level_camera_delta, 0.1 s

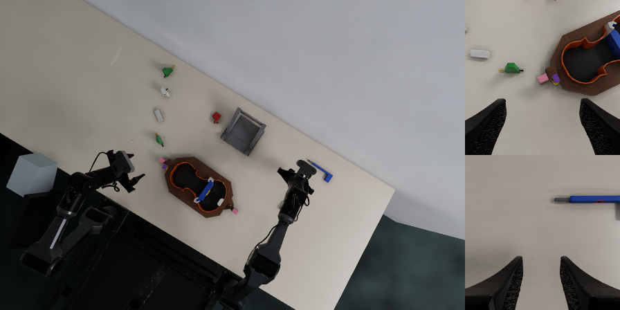R 259 1241 20, 20 92 34, 83 3 -56, 39. L -368 1093 49, 45 85 28, 51 2 -86, 80. Camera 1314, -1 100 8, 100 1 0

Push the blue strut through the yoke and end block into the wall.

R539497495505499497500 L514462495503494490501
